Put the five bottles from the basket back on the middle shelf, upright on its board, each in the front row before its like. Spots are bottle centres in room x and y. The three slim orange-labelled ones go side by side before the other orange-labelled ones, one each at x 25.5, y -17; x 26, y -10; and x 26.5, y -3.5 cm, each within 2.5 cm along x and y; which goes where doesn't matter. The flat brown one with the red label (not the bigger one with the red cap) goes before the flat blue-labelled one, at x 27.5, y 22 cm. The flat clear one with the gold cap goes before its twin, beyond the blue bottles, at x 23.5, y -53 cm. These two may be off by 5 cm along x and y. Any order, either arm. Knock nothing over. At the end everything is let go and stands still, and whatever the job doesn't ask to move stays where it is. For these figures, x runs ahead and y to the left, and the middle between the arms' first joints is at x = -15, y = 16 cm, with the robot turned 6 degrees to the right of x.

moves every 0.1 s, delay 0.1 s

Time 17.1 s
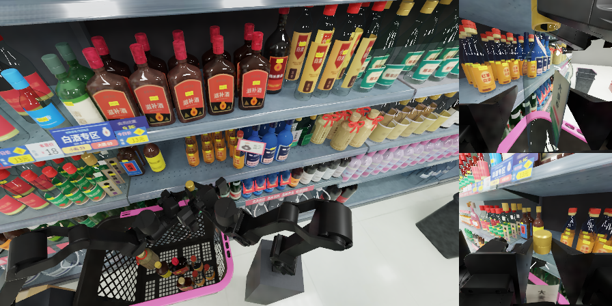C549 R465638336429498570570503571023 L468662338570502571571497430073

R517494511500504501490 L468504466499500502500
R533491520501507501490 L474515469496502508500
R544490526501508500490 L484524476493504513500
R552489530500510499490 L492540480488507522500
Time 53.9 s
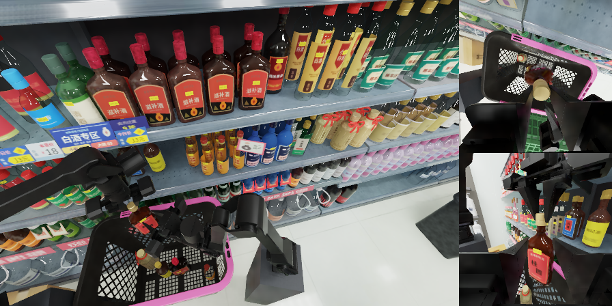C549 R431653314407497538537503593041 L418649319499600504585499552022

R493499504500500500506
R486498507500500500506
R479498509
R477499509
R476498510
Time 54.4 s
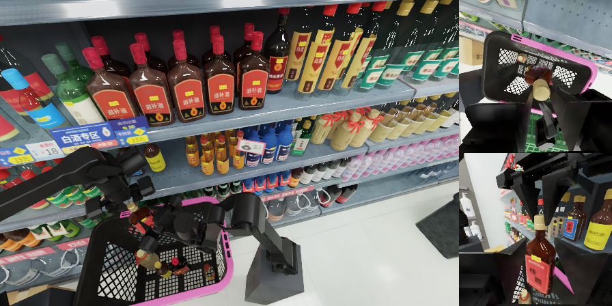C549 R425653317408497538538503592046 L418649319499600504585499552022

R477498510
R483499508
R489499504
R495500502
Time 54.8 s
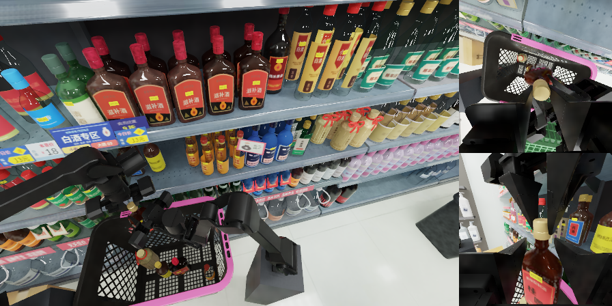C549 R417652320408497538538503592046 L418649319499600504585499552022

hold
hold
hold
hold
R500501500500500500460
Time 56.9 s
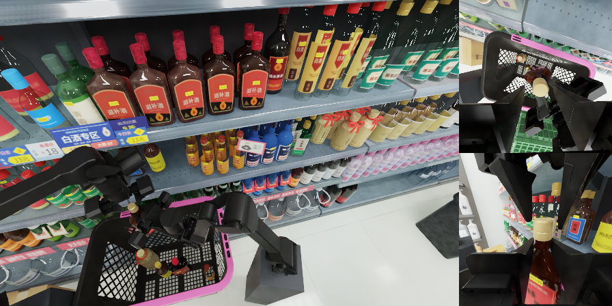C549 R416654320407499538538502593022 L418648319500600505585498552047

R500498500 L500501499
hold
hold
hold
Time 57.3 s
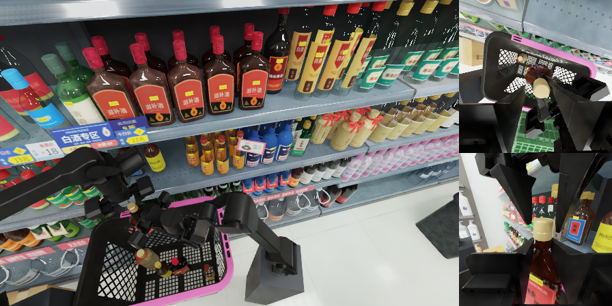C549 R416654320407499538538502593022 L418648319499600505585498552046

hold
L500491500502500498500
L500482500504500496500
R507499507500502501490 L499478492505501495500
R513498514501504501490 L498480485505502495500
R522498526501508500490 L494487468502505497500
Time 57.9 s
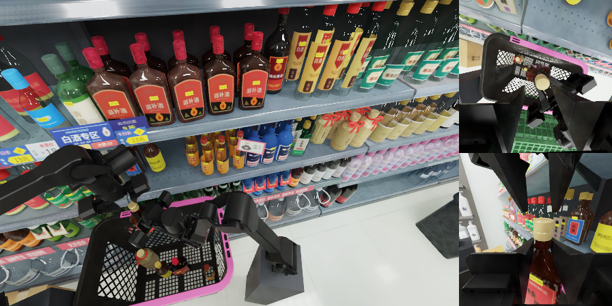C549 R418653322408498539539503592022 L418642317504599510586491551046

R528497533500510500490 L491493455500508498500
R522488533499511500490 L492497452502513497500
R513477530499511500490 L494499457505517495500
R501466530500512500490 L497501468511522491500
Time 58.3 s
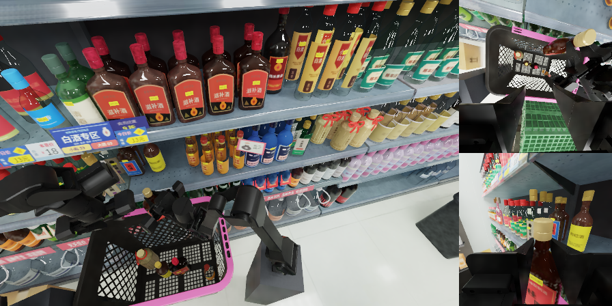C549 R426650334414497551551503586022 L415638300511599512591485539046

R494462532500514500490 L500503475515526488500
R487470538500514500490 L503504485521529486500
R485482543500514500490 L505505490525529485500
R480493540500511500490 L506505495529528485500
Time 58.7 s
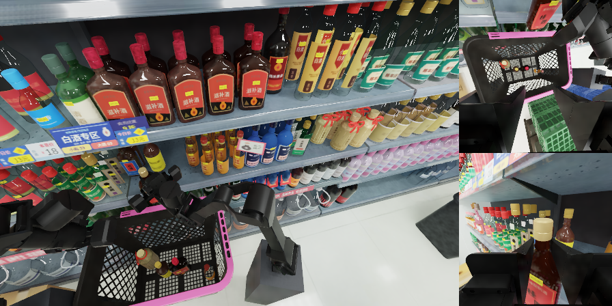C549 R422637348425497566566503575022 L415640292534590526594465499046

R476498535499508500490 L506504497531526486500
R473500525499505500490 L506504497533524487500
R471499518 L506504497534522488500
R469500512 L506504497536519489500
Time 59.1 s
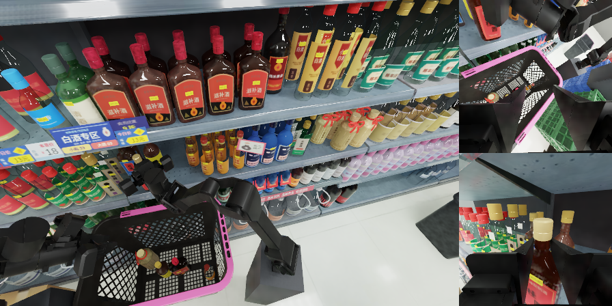C549 R413637361432497573573503568022 L417642291563566542576459450046

R469500511 L506504497537517489500
R474501508 L505504497534513491500
R480502506 L503503498531509492500
R488505503 L503502498522505494500
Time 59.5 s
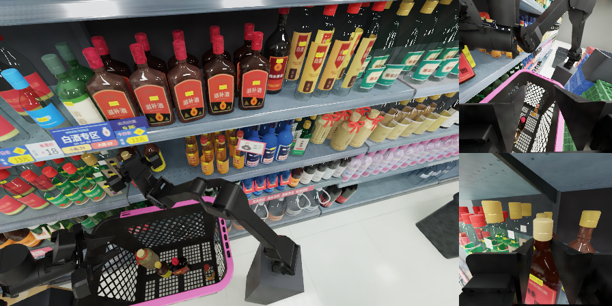C549 R401637364432498573573503568022 L420644290580533549557482419046

R494508502 L501503499515503497500
R498508501 L501502499508502499500
R500507500 L500502500505501499500
R500503500
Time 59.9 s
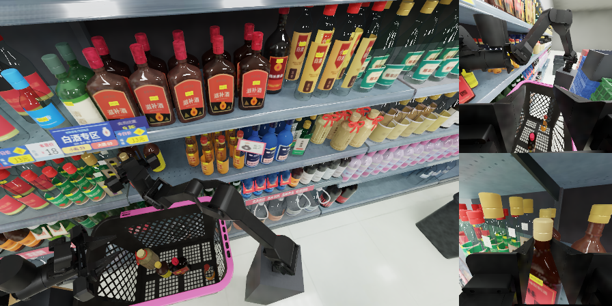C549 R399640365432498573573503568022 L420644290584520551552496415046

R500502500
hold
R500502500
R500502500
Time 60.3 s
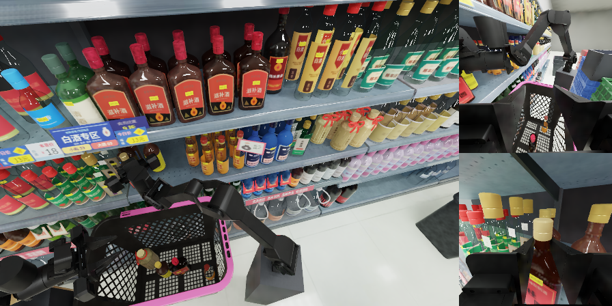C549 R399640365432497573573503568022 L420644290584519551552497415046

R500502500
R500502500
hold
R500501500500501500525 L500499499500500500494
R500501500501501500525 L500500500500500500494
R500500500500500500524
R500502500
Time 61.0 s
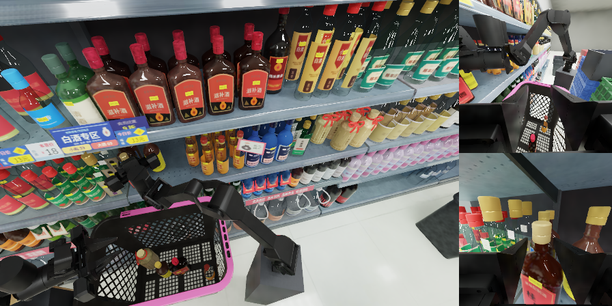C549 R399639365433496574574503567046 L421644290584518550552497415039

R500504500
R500503500
hold
hold
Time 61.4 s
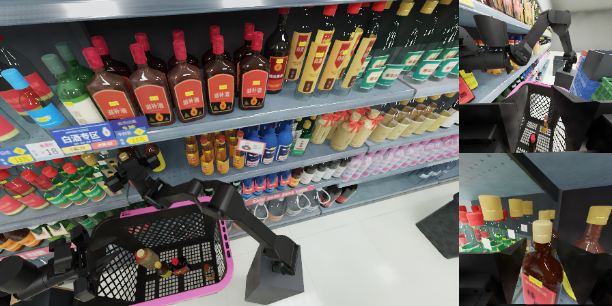C549 R399639365433496574574503567046 L420644290584518551552497415040

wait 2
R507501493
R515502486500499499500
R523507476499496496500
R528510471497495494500
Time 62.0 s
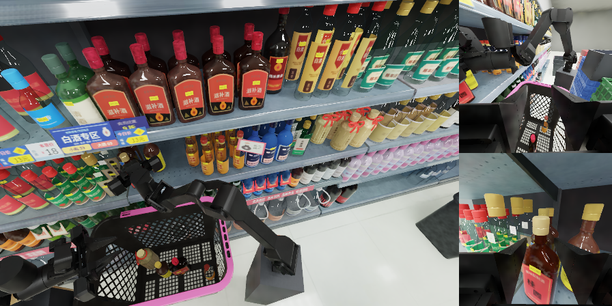C549 R403640361432498573573502568046 L420644290584518551552497415040

R527524467492493486500
R525538468488491478500
R525548465485490472500
R527553463483490469500
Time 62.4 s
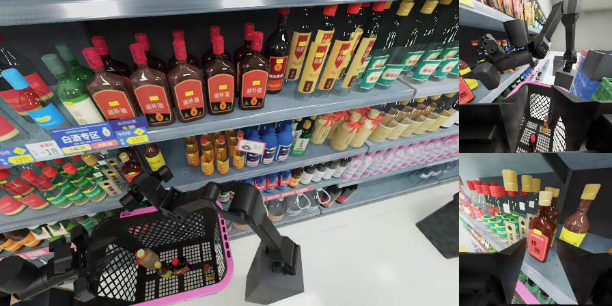C549 R414651348427522564565495576046 L420644290584518551552497415040

R528553461481490468500
R529554461481491468500
R530554462480492469500
R529553461480493469500
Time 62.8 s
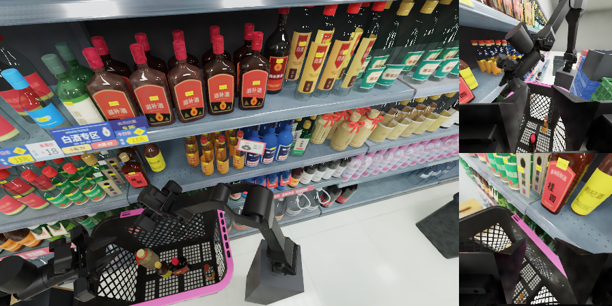C549 R427672333440567544552490585046 L420644290584518551552497415040

R530553461480494468500
R531553461480495467500
R531553461481497468500
R530553462482498468500
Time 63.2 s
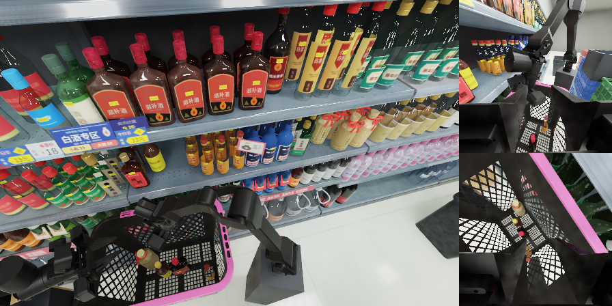C549 R440692318475595518541493591046 L420644290584518551552497415040

R529555465484499470500
R530555467485499472500
R527558472488500477500
R526560476490501479500
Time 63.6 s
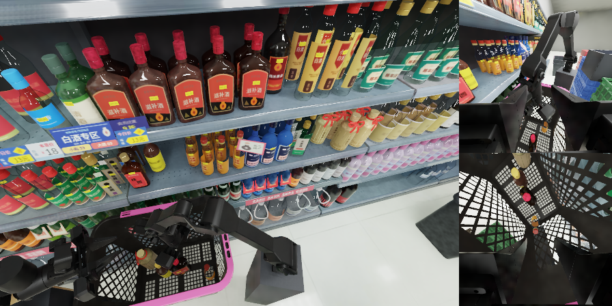C549 R453714304515599497538497592046 L420644290584518551552497415040

R522564484494501487500
R519565491497501493500
R516560496
R512552499
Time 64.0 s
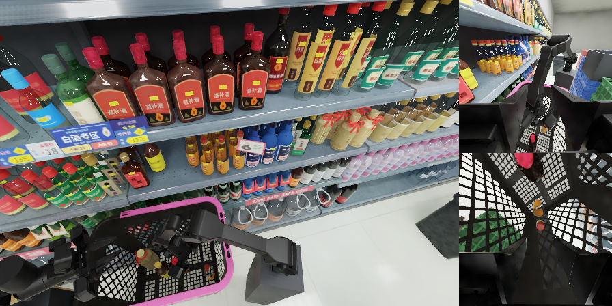C549 R462739298531595490539497592046 L420644290584518551552497415040

R508536500
R505523500
R501510500
R500503500
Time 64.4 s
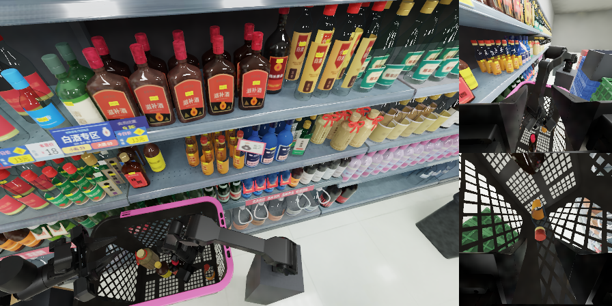C549 R465752298531594490539497592046 L420644290584518551552497415040

hold
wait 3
R504507499
R510514497
R513518495
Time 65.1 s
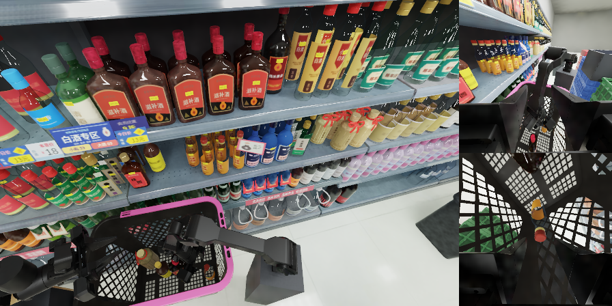C549 R467753297531594490539497592046 L420644290584518551552497415040

R513518495
R511517495
R511517495
R508512496
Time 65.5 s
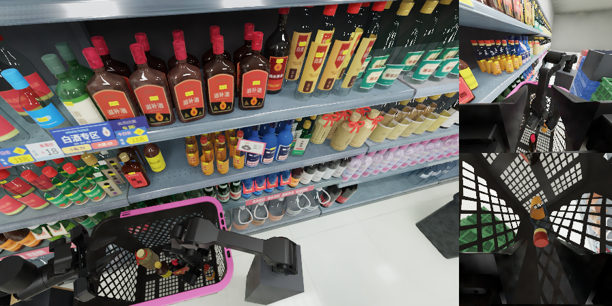C549 R471760296531595490539497592046 L420644290584518551552497415040

R506509497
R503504499
hold
hold
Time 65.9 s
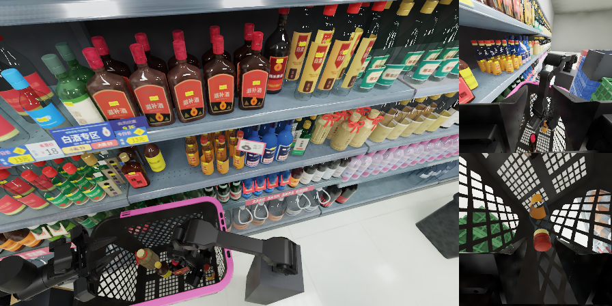C549 R473763295531595490539497592046 L420644290584518551552497415040

hold
R500500500500501500460
R500500499499500500460
R500500500500500500468
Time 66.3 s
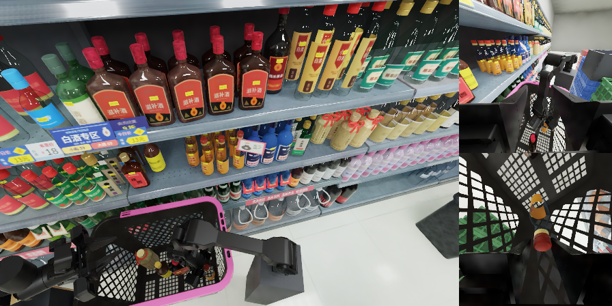C549 R473763295531595490539497592027 L420644290584518551552497415040

R500500501500500500478
R500500500500500500479
R500500500500500500479
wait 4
R498494500
R497488501
R496480503
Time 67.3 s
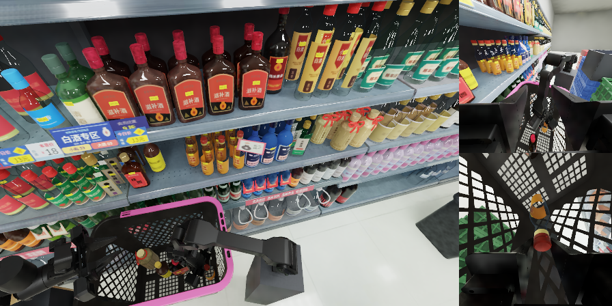C549 R473762295531594490539497592022 L420644290584518551552497415040

R494476504500501500490
R492464505500506500490
R489453506500510500490
R487441507500514500490
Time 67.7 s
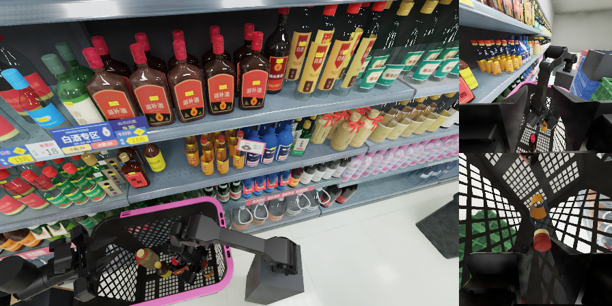C549 R470751296531594488543497590022 L420644290584518551552497415040

R485433508499517501490
R486430509499520501490
R485430510499522500490
R485430510499526500490
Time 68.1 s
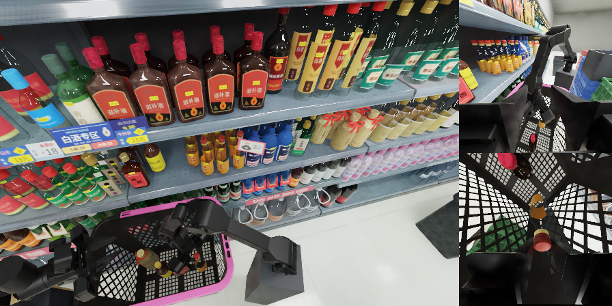C549 R464725300527595481564497577022 L420644290584518551552497415040

R484430511499529501490
R483430512500533501490
R482430513499536501490
R482430513499540501490 L503500505501497499500
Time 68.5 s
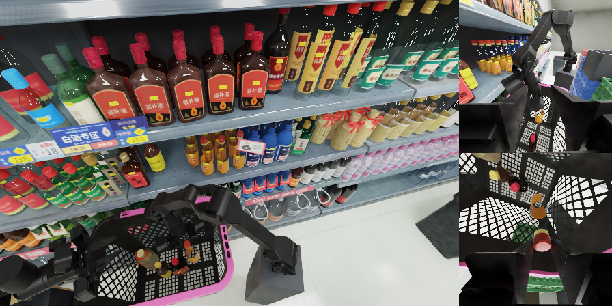C549 R457698305517595472590497544022 L420644290584518551552497415040

R482431514499542501490 L506500511502495498500
R483431515499544501490 L513498523504489496500
R483431515498544502490 L518497533505485494500
R483430515498544502490 L520495537506483492500
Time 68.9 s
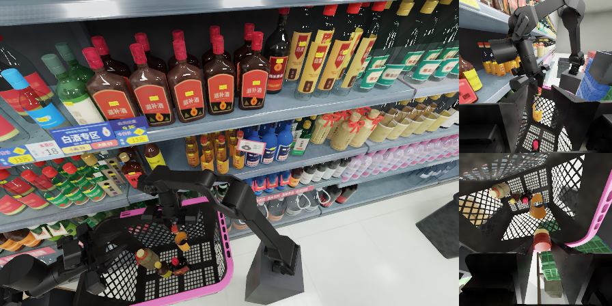C549 R449672311498595468599497487022 L424644296579514559560498420040

R482430515498545501490 L520496537505482492500
R484436513499541501490 L515497527504487494500
R486443512499537502490 L510498518502491496500
R491460509499525502490 L505500508501496498500
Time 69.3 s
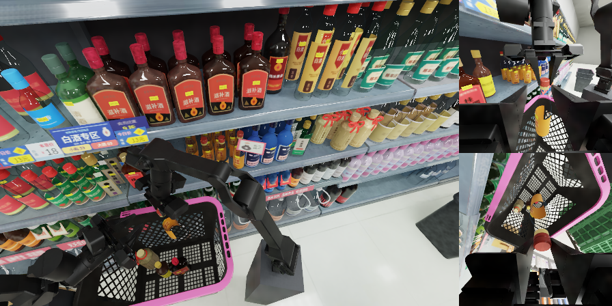C549 R443647316481595474575497434022 L431643308566503575575497434040

R494472506499517501490 L502500502
R497487503500507500490
R498495501
hold
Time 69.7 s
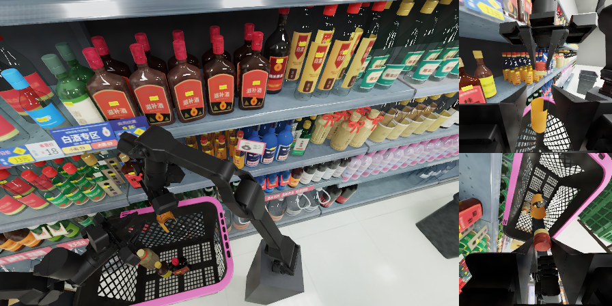C549 R440637319476595479559497420022 L431643310564501577577497436040

hold
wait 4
L507500508500500500507
L513500515500500500507
L519499520
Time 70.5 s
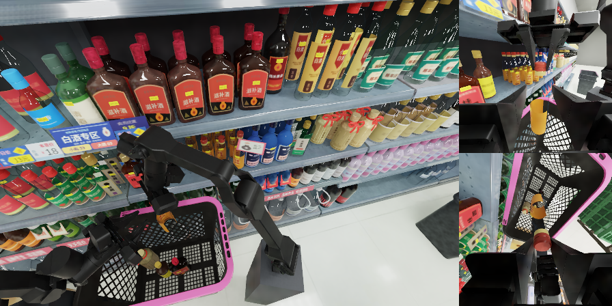C549 R440637319476595479560498420022 L433643311564501577577497436045

L521500522
L517500518
L513499513
L506500506
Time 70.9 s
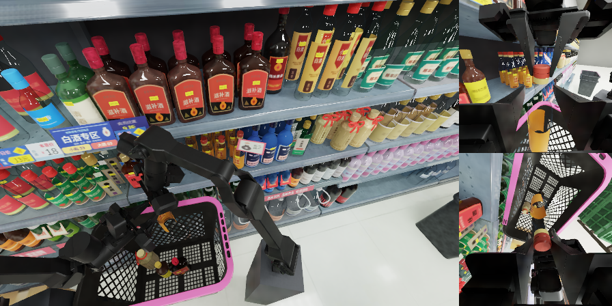C549 R440637319476595479560498420022 L440643319564502577577497436047

L502500502
hold
hold
L500500500500500500460
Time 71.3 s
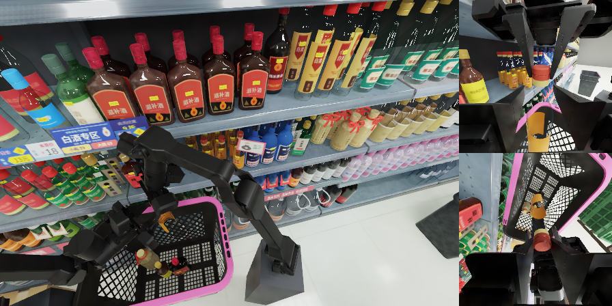C549 R440637319476595479560498420022 L441643320564502577577497436047

L500500500500500500460
L500500500500500500469
L500500500500500500479
L500500500500500500480
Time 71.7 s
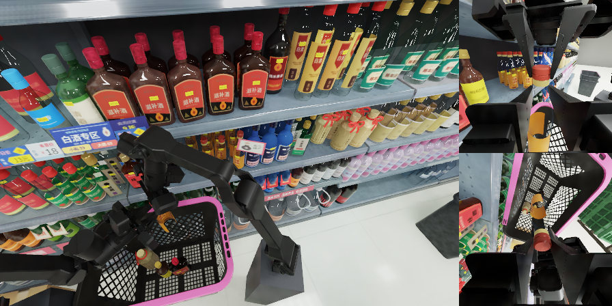C549 R440637319476595479560498420022 L441643320564502577577497436022

L500500500500500500480
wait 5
R500500501500501500525
R500500500500500500525
R500500500500500501523
hold
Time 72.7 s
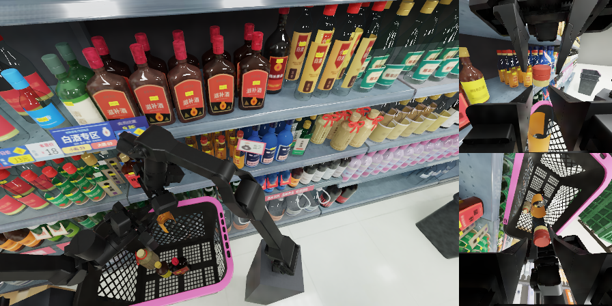C549 R440637319475595479560499420046 L441645320564503577577498436021

R501502500 L501496500
L501497500
hold
hold
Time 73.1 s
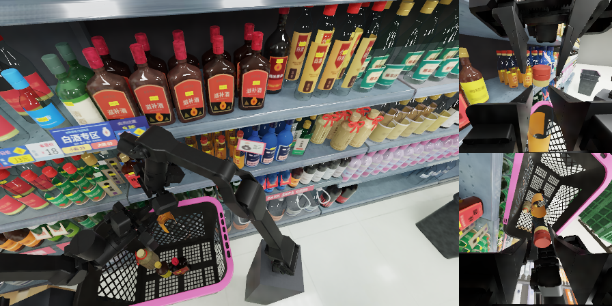C549 R440637318475594479560499420045 L441644320564503577577497436021

hold
hold
R502490501502500503500
R504481502503500505500
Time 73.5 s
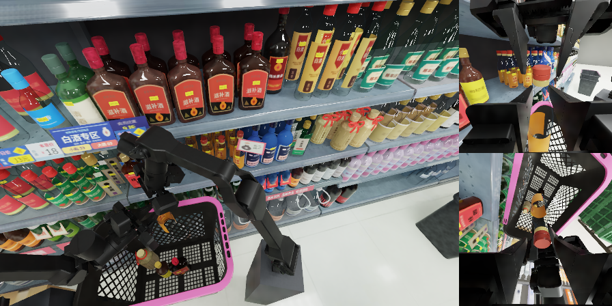C549 R440637318474594479560499420045 L441644320564503577577497436021

R513479501504500506500 L500498510
R520483497504500505500 L501497519501501499490
R537492490503501502500 L502494536501502499490
R550498484503502500500 L503494547
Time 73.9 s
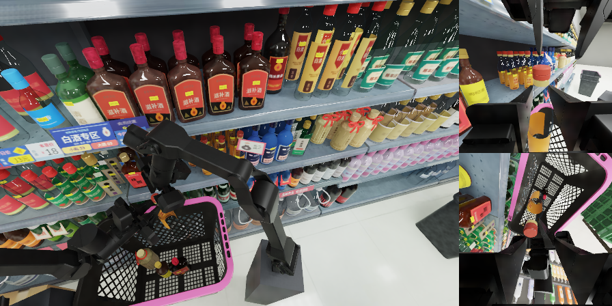C549 R447629318468593484559507420045 L442644325565502576576497435021

R561503480503502498500 L504483550501503500490
R565503479504503498500 L503476546501503501490
R560503481504503498500 L504474547501504500490
R553503483503503498500 L504477551501503500490
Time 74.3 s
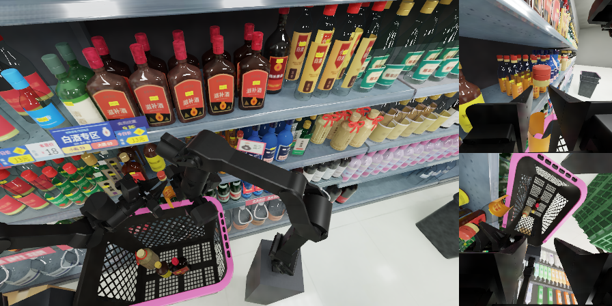C549 R470629310469594489557510419045 L443638344568502574574497432021

R537502488 L503487551
R524501492 L503493547501502500490
R511500497 L503498532
R504500499 L502499521
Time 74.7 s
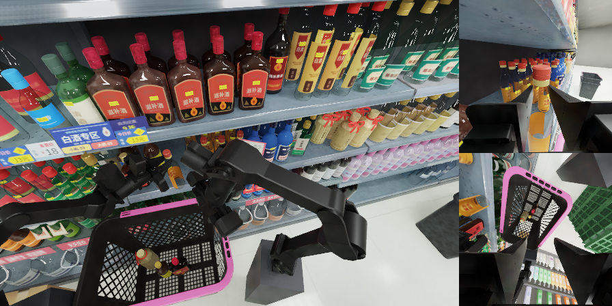C549 R484629306470595492556511418045 L444634364570501572572497430021

L501499509
L500499503
hold
hold
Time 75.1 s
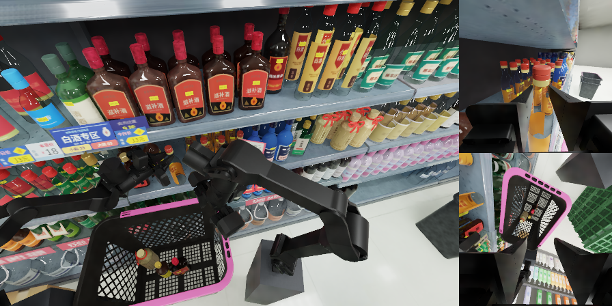C549 R485629306470595492556511418045 L445634367570501571571497430021

hold
L508499506
L516499513500498500490
L523498519500497500490
L526500522500496499490
L526500522500496499490
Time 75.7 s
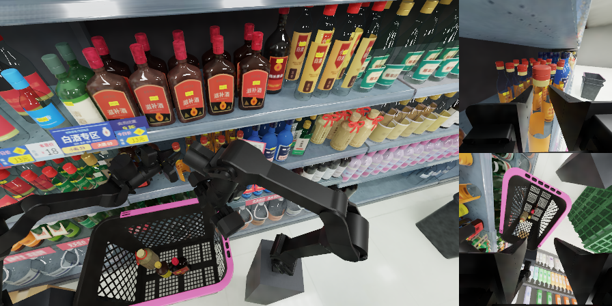C549 R485629306470595492555511418045 L452635373569502573573497431021

L524500520500496499490
L516502513
L508504507
L503507503
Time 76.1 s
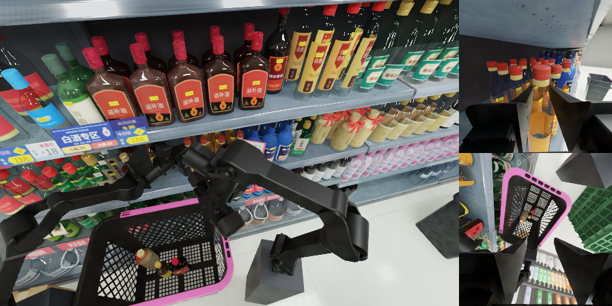C549 R485629306470595492555511418045 L460636379566502575575497434021

L501506501
L500502500
hold
hold
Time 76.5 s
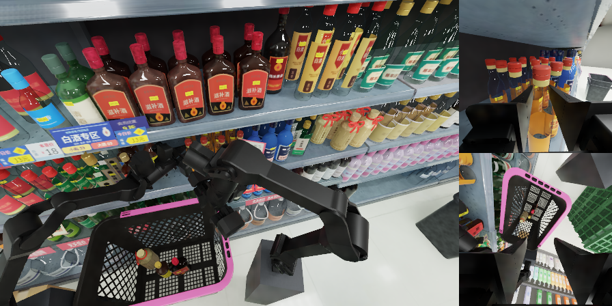C549 R485629306470595492555511418045 L460638380566501575575497434021

hold
L500501500500500500520
L499501501500499500520
L500501500500500500519
hold
